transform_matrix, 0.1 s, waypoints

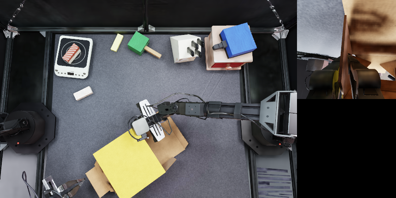R -1 54 67, -29 69 -67, -89 -45 -8, 3. L -188 234 93, 43 -68 -59, 85 53 1, 0. Camera -3 -1 857, 14 0 -99, 0 -100 0
right matrix: 0.358 -0.889 -0.287 -0.001 -0.569 -0.451 0.687 0.054 -0.740 -0.083 -0.667 0.067; gripper: 0.003
left matrix: -0.306 0.850 0.429 -0.188 0.509 0.527 -0.681 0.234 -0.805 0.010 -0.594 0.093; gripper: 0.000

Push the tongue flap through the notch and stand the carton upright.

right matrix: 0.368 -0.877 -0.309 -0.011 -0.565 -0.474 0.675 0.052 -0.738 -0.074 -0.670 0.063; gripper: 0.000
left matrix: -0.297 0.853 0.429 -0.190 0.509 0.522 -0.685 0.238 -0.808 0.014 -0.589 0.091
